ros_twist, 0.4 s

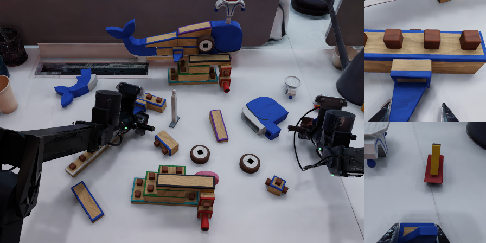R 584 -378 19, 86 -16 -49, -18 -98 0, 31. L 610 131 10, 76 -30 -58, -37 -93 0, 45. Camera 6 2 707, 64 0 -77, 1 -100 1

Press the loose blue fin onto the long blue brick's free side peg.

right_twist: {linear: {x: 0.000, y: 0.000, z: 0.000}, angular: {x: 0.00, y: 0.00, z: 0.00}}
right_gripper: {position: 0.019}
left_twist: {linear: {x: -0.001, y: 0.001, z: -0.004}, angular: {x: 0.00, y: 0.01, z: 0.00}}
left_gripper: {position: 0.045}
